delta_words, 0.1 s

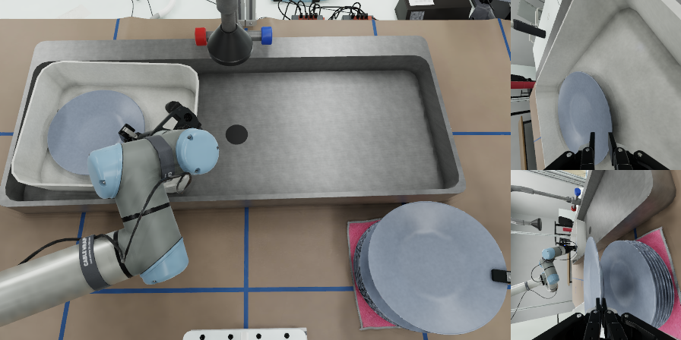R 460 632 32, -91 37 18, 37 93 -7, 4. L -275 718 330, -61 71 36, 61 71 -35, 23. Camera 801, 1 94 35, 100 -2 0

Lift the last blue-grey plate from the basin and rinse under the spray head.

R right 1 near 2 tipaway 0 close 3 L left 1 down 11 near 1 tipaway 0 close 1
